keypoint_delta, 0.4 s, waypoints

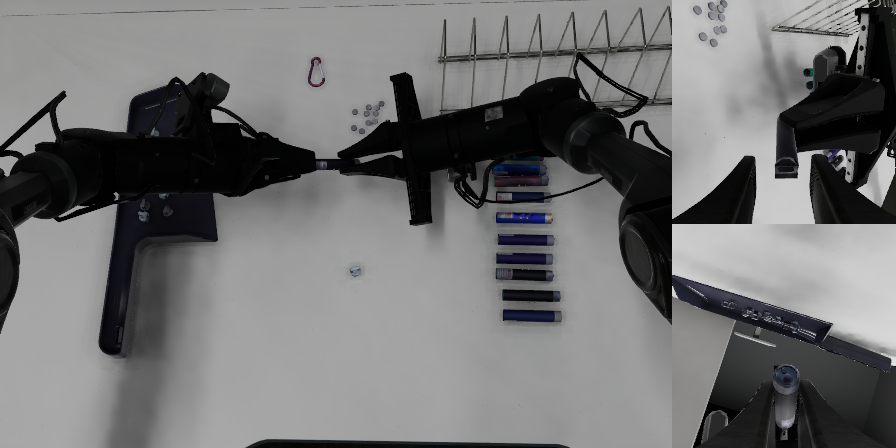R -42 785 432, -92 39 3, 10 31 -95, 12. L -102 762 420, 82 51 25, 56 -80 -22, 29. Camera 863, -7 91 41, 100 8 0

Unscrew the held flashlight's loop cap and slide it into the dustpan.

R500500500501504488499497511 L501500499489496540510502461
